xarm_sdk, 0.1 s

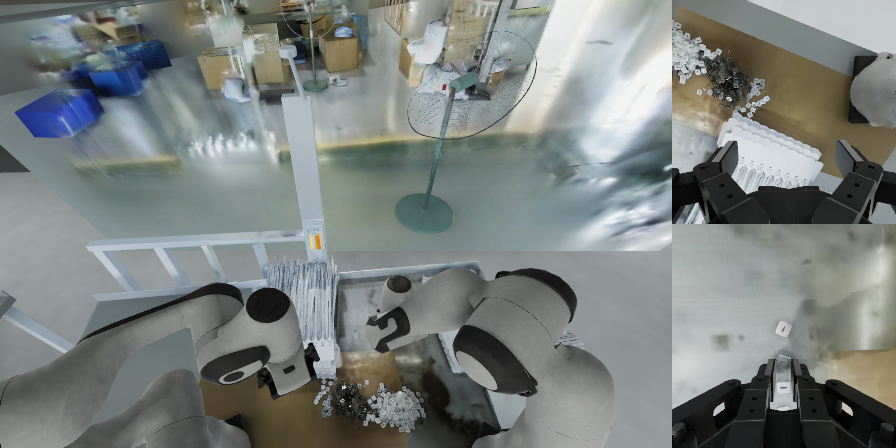R 370 -115 26, 1 -1 -100, -100 -2 -1, 14. L 128 168 314, -2 2 -100, -45 89 3, 85. Camera -113 26 1083, 70 5 -71, 4 -100 -3
right.set_servo_cartesian([369.7, -115.0, 26.1, -179.6, -0.3, -89.0])
right.set_gripper_position(141)
left.set_servo_cartesian([127.7, 168.0, 314.2, 178.5, -0.5, -153.2])
left.set_gripper_position(850)

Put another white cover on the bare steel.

right.set_servo_cartesian([369.5, -115.3, 25.3, -180.0, 0.0, -89.0])
right.set_gripper_position(278)
left.set_servo_cartesian([127.9, 168.2, 314.1, 178.5, -0.5, -153.2])
